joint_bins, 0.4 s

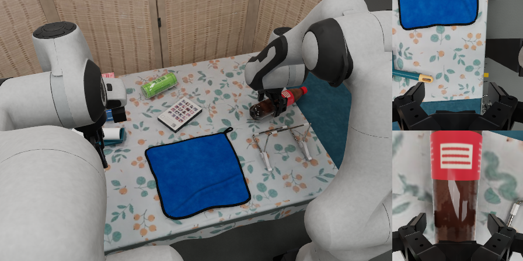R joints -4 27 -3 -122 2 150 21, 564 -331 31, 0 -1 -100, -97 -26 0, 85. L joints -1 -41 0 -153 0 111 45, 325 244 299, -3 -1 -100, -100 2 3, 85. Camera -182 154 954, 60 -17 -78, -27 -96 0

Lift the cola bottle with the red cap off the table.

128 128 128 128 128 128 128 254 128 128 128 128 128 128 128 255
